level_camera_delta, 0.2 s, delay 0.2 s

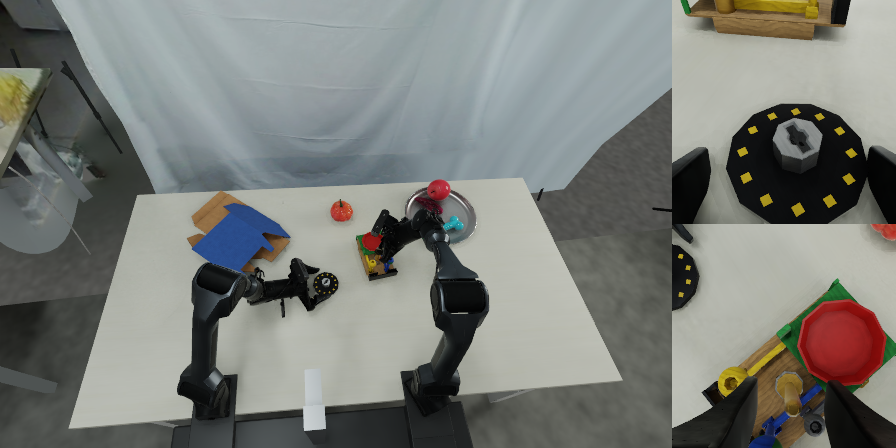R 166 930 547, -38 90 21, 49 1 87, 38. L -20 1042 470, 81 47 34, 39 -1 -92, 90. Camera 1054, 2 83 56, 100 -3 0

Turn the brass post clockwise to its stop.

R499495500501499501501 L500500500500500500501
